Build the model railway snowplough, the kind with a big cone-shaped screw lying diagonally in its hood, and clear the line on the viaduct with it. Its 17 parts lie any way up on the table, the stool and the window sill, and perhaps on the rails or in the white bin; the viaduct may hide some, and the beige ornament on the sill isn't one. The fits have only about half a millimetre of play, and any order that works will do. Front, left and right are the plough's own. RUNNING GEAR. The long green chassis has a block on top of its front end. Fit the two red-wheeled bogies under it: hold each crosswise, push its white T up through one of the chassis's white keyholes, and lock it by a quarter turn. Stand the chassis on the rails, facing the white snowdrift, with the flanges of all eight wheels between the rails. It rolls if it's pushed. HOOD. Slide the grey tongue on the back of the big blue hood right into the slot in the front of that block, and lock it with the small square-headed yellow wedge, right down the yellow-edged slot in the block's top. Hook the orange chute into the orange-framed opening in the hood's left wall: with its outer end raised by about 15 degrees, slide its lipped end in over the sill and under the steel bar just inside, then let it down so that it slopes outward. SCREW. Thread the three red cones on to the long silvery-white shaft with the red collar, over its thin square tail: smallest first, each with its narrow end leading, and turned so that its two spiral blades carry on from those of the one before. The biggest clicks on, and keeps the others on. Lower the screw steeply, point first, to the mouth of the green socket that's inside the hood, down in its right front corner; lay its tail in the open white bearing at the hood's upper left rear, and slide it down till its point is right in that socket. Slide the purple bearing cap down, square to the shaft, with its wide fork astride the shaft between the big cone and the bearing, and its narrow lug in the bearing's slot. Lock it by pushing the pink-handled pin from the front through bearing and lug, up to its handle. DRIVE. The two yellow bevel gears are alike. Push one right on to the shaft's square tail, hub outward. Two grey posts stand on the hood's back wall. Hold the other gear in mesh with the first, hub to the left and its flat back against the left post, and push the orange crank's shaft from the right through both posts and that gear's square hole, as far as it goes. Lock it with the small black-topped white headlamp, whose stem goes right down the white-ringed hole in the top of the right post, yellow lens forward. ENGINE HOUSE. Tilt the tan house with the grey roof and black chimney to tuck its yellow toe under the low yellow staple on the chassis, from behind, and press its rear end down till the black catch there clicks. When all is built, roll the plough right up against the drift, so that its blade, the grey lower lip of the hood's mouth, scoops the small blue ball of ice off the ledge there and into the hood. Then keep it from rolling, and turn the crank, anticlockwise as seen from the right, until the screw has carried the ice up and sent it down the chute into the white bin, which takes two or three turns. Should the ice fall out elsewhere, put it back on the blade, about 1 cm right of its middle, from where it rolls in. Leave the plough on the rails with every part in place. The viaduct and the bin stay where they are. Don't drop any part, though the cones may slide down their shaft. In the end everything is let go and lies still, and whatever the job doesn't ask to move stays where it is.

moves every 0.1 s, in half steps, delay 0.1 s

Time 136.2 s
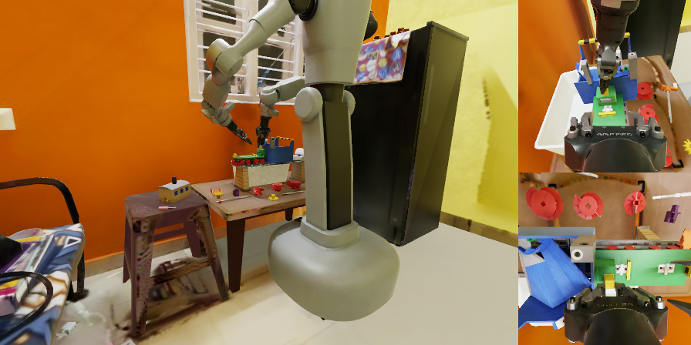C514 R500554610483596522416497446021e588451631 L486545593557564551555517418059e470456480

hold
hold
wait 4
R503484495
R506468492
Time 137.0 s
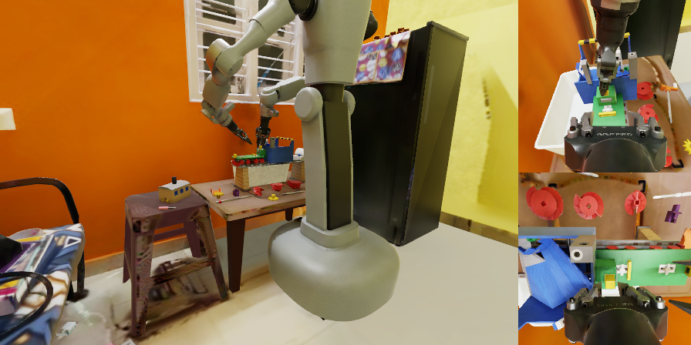C514 R500554610483596522416498446028e588450632 L486545593557564551555517418059e470456480

R507446490
R507432490
R500454493
R497482498
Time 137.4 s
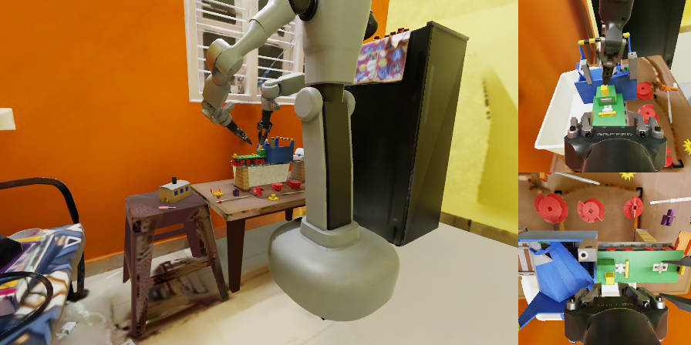C514 R502545607483596522416498446028e589448634 L486545593557564551555517418059e470456480

R502496504
R502498504
R499498504
R499498504
R500498503
hold
R500498503
R500498503
R500498503
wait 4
L493502495503504507500e494492498
L472510485507516522500e478474497
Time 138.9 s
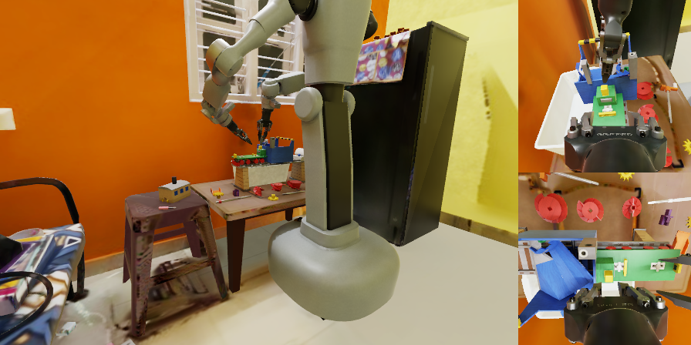C514 R502544608483596522416497446028e589447635 L486545593557565551554518418059e469454480

L449514468511532540500e460452498
L432510454513546551500e449432496
L433502435513556551500e449418493
L441496421510560544500e454414489
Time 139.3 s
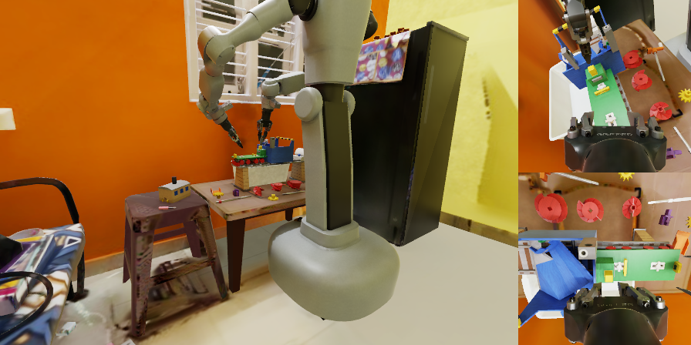C514 R502544608483596522416497446028e589447635 L474547585547577543522537410059e462444479

L453494410503556534500e462420488
L469492419499544522500e475436490
L484492447499526512500e486460492
L496496478500510503500e495484497
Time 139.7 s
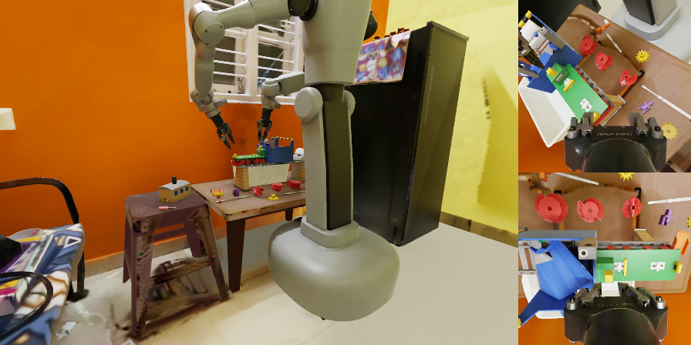C514 R502544608483596522416497446028e589447635 L464546568542586529481539410059e455430477

L504498498
hold
hold
hold
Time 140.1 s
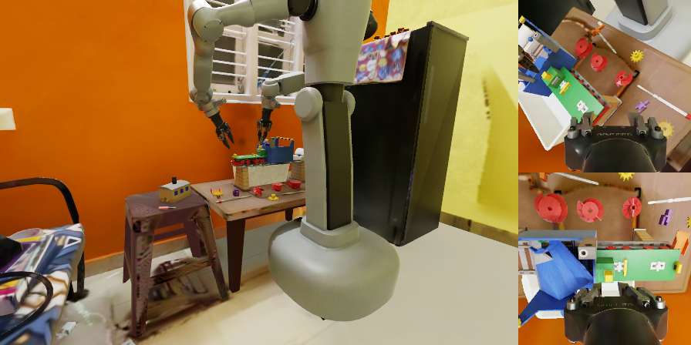C514 R502544608483596522416497446028e589447635 L464546567542586528478540411059e455428476

hold
L500508500499502502500e499504504
L494524501499502504500e500514510
L487548501500504507500e502524518
L480572498497508510500e502534531
L476588495495512514500e503542541
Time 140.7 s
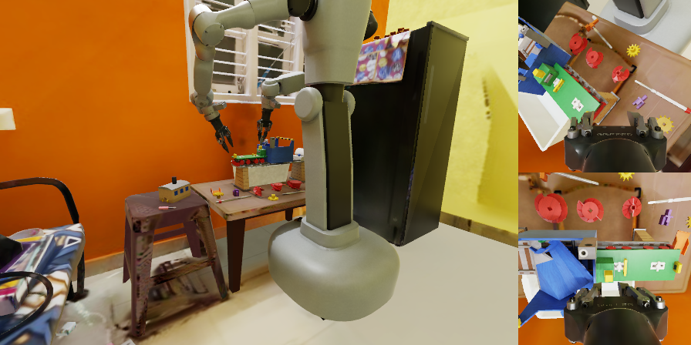C514 R502544608483596522416497446028e589447635 L462553567539588526473538412059e455432479

L475598497496516517500e505544548
L473604496496520519500e507546556
L470604498495526521500e508546565
L466600500494532523500e509544573
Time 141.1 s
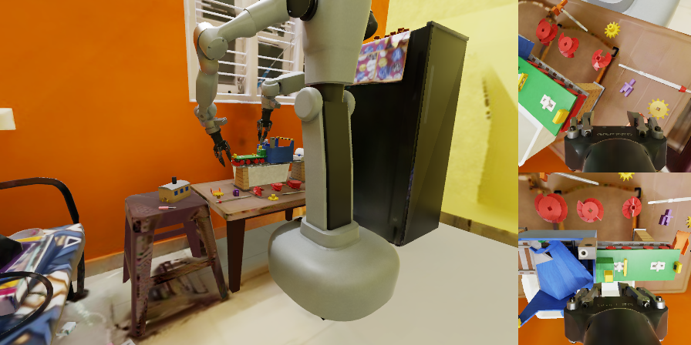C514 R502544608483596522416497446028e589447635 L458573567531593519456532416059e456441490

L464590506494536525500e510538579
L460580508493540524500e511532581
L455564515494542523500e514528584
L447548519494542523500e513520578
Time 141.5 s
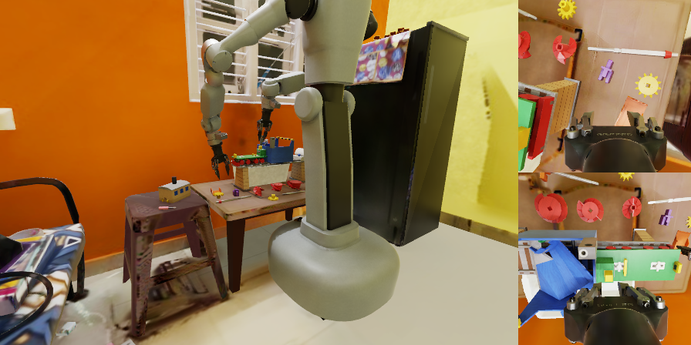C514 R502544608483596522416497446028e589447635 L452591569518598508428519433059e458449506

L443536518492538521500e515514572
L447522523493534520500e515510565
L452512522496530517500e512506553
L460506518496522512500e509502539
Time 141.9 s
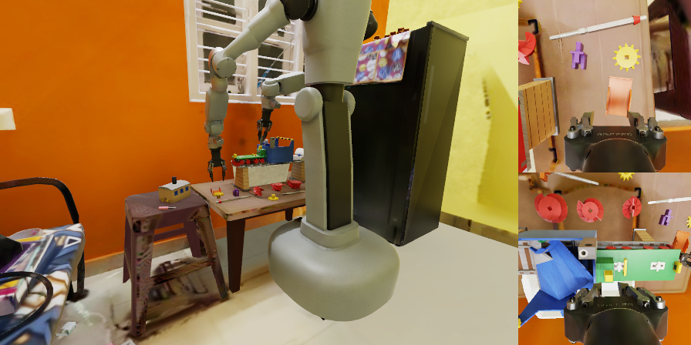C514 R502544608483596522416497446028e589447635 L442598574505600500411505456059e461452520

L475502511497512508500e507502525
L488500503e503500510
L497500498
hold
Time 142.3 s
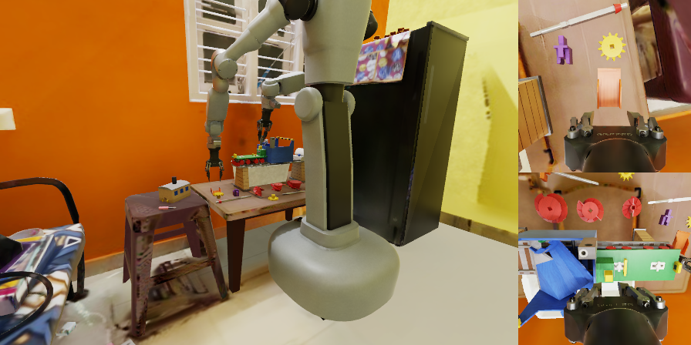C514 R502544608483596522416497446028e589447635 L438598576500600498407500463059e462452525

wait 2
L500510500500500500509
L501518498500500500509
L502522497500500500506
L500520493
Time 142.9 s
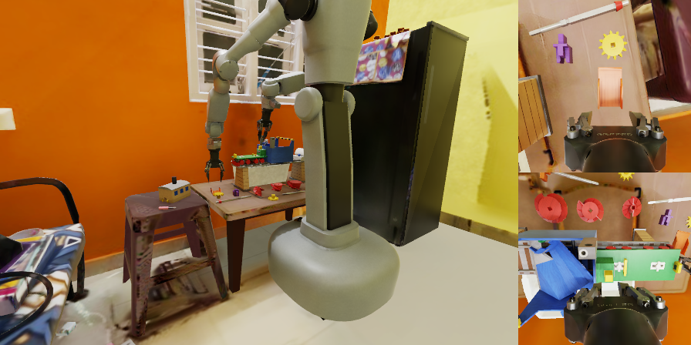C514 R502544608483596522416497446028e589447635 L439600577501600498407500463067e464453527

L497518493
L498512496e505500521
L500512497e507498522
L494510498
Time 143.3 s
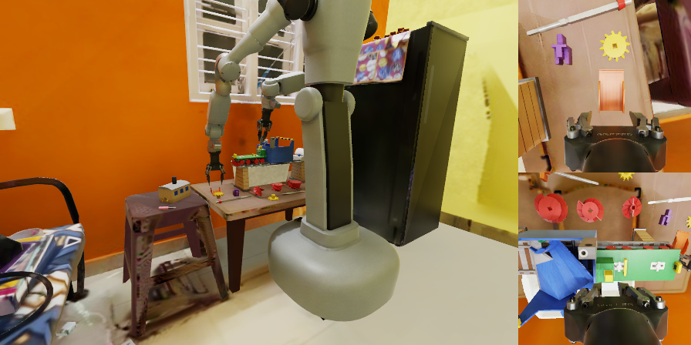C514 R502544608483596522416497446028e589447635 L439603576501600498407500463067e466455529

L497512500
L498512499
L501512496
L498510496
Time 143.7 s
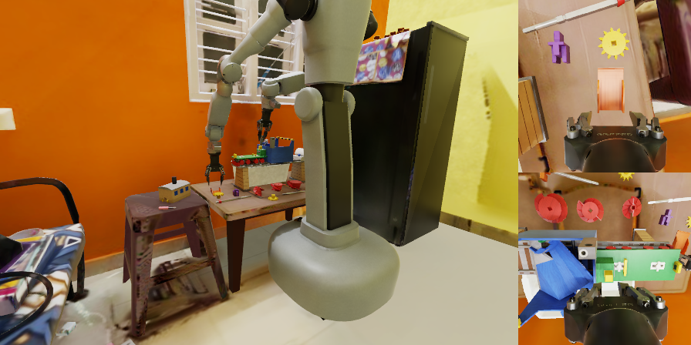C514 R502544608483596522416497446028e589447635 L439605576501600498407500463067e468456532

L500510497
L500512497
L500512497
L498510496e512504518
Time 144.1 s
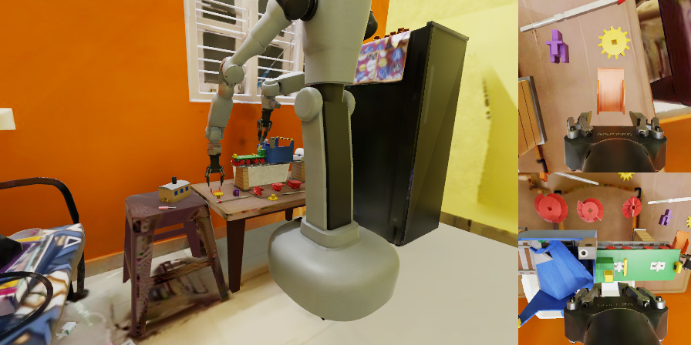C514 R502544608483596522416497446028e589447635 L439607576501600498407500463067e470457534

L498510496e512504518
L494508498
L497508500
L500508497
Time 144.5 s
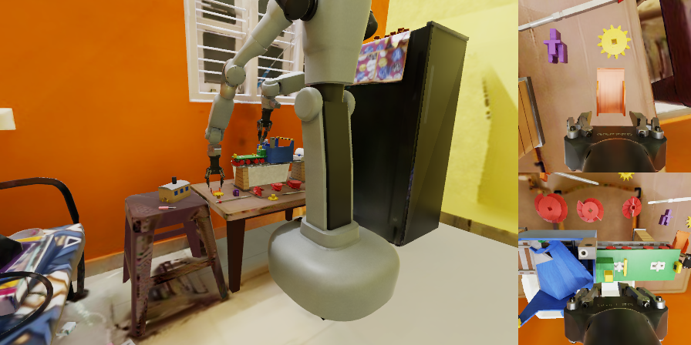C514 R502544608483596522416497446028e589447635 L439609576501600498407500463067e472458536

L500504497
hold
hold
hold
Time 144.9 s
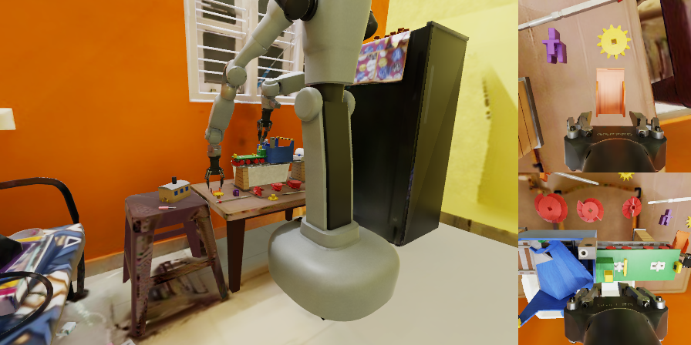C514 R502544608483596522416497446028e589447635 L438609576500600498407500463067e473459537

L500502500500500500460
L500502500500500500460
L501502498500500500460
L502502497500500500460
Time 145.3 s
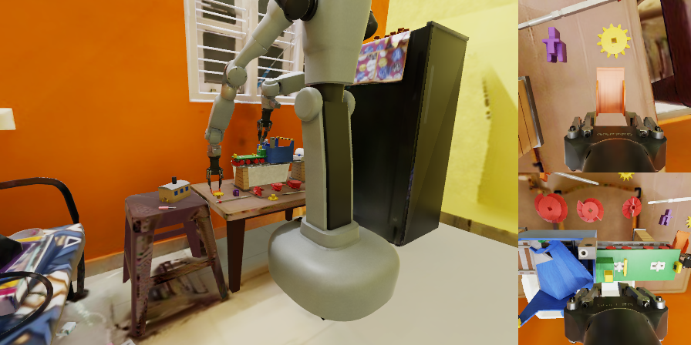C514 R502544608483596522416497446028e589447635 L438609576501600498407500463050e473459537

L502502497500500500460
L502502497500500500460
hold
hold
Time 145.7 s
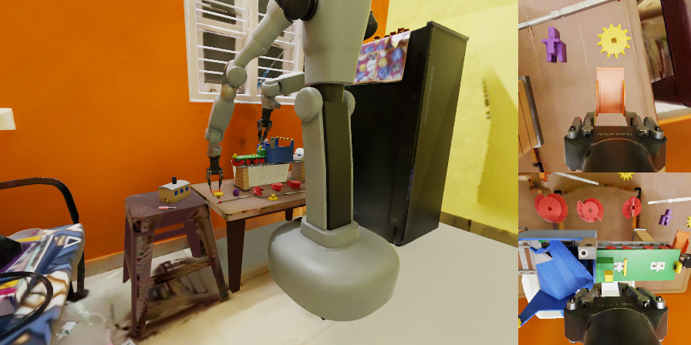C514 R502544608483596522416497446028e591447636 L438609576500600499407500463050e473459537

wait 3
R516476533495488511540
R532454565489476522540
R540450585490480520540
R532456562490484517522
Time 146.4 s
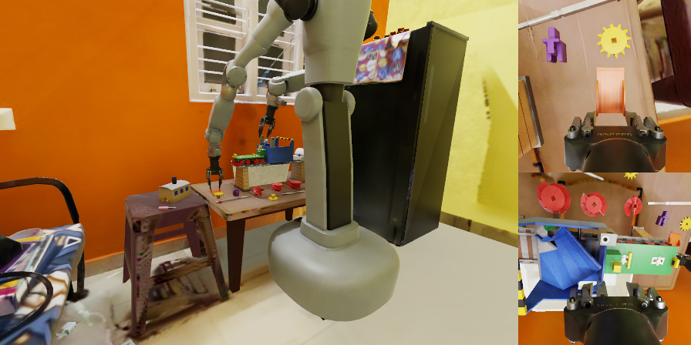C514 R506539615472595514423487438063e603442643 L438609576500600499407500463050e473459537

R524462549492484519510
R527470559490486517500
R528474564486488517500
R522478562488492513500
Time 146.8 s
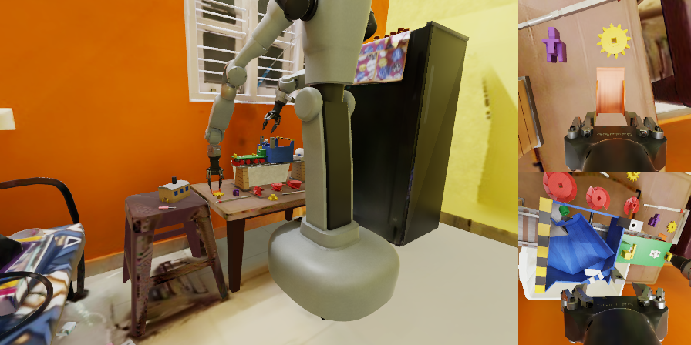C514 R511531625459591501434471431078e623434649 L438609576500600499407500463050e473459537

R521488567486496512500
R517494569480494515500
R519500570485498511500
R517506573484502508500
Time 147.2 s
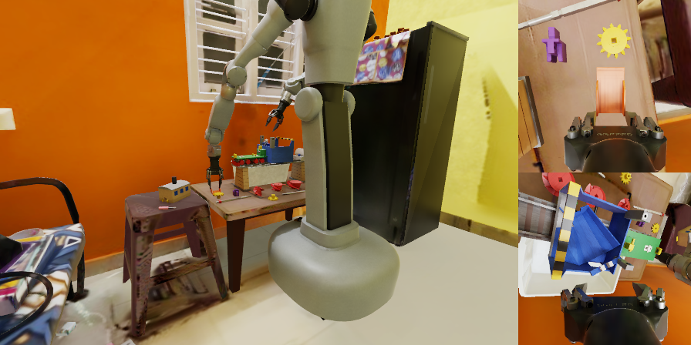C514 R515529637450586487442456432078e635429651 L438610576500600499407500463050e473459537

R510508561479500509500
R515514572483502507500
R510512544490502503500
R507510532490502503500e483480510
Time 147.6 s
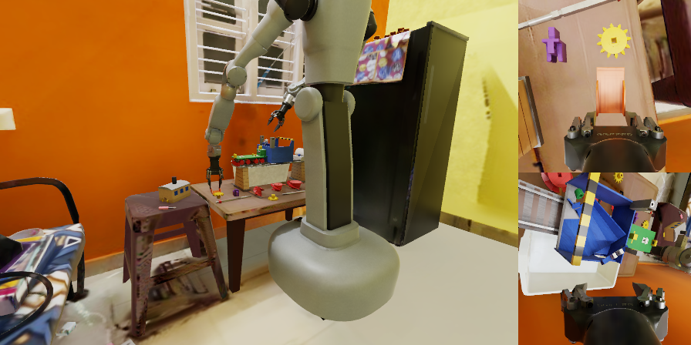C514 R517529648445580476446444438079e637428651 L438610576500600499407500463050e473459537

R503506524487500505500e477478511
R509510539492500501500
R506510529493500503500
R502508521495500504500
